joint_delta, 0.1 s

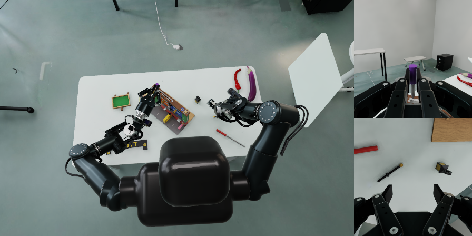R joints 119 -25 -58 100 31 -9 -20, 391 -219 154, 33 1 -94, 66 71 24, 75. L joints -44 34 -15 -94 -61 -23 -26, 497 95 270, 87 -49 0, -49 -87 0, 14. Camera 9 17 1214, 31 -1 -95, -7 -100 -1

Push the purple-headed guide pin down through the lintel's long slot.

L505494503512504491506486
